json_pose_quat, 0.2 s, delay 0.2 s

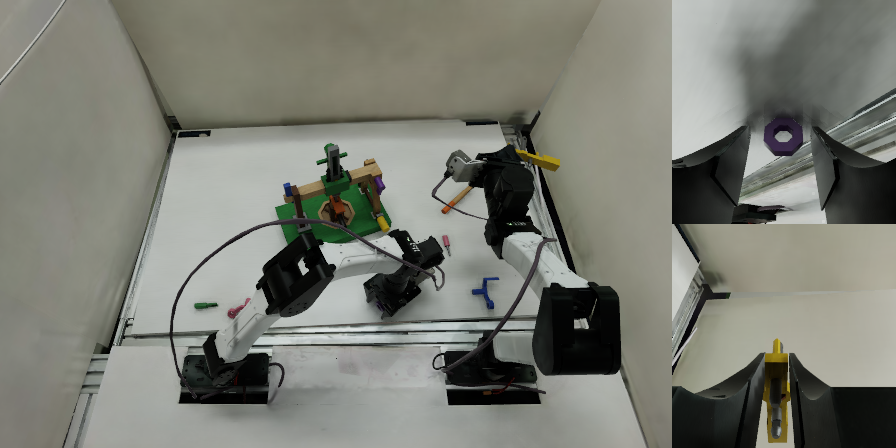R 421 -354 276, 99 -10 -8, 6 -15 99, 18. L 154 -62 15, -1 3 -100, -80 -61 -1, 50. Camera -191 23 964, 53 2 -85, -1 -100 -3
{"right": {"position": [0.421, -0.354, 0.276], "rotation": [0.471, 0.576, 0.454, 0.490], "gripper": 0.018}, "left": {"position": [0.154, -0.062, 0.015], "rotation": [0.012, -0.896, 0.444, 0.012], "gripper": 0.050}}

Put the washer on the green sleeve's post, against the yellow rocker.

{"right": {"gripper": 0.000}, "left": {"position": [0.155, -0.068, 0.019], "rotation": [0.002, -0.897, 0.443, 0.002]}}
